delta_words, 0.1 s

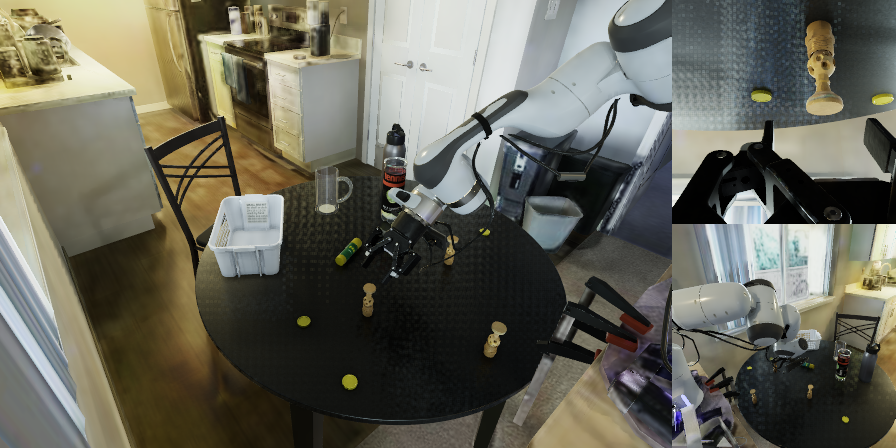R 96 608 706, -59 69 -42, 59 1 -81, 70. Camera 722, 0 55 84, 100 -1 0

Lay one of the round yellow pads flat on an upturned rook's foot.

R right 35 up 25 away 19 tipaway 2 ccw 1 tipright 3 close 1
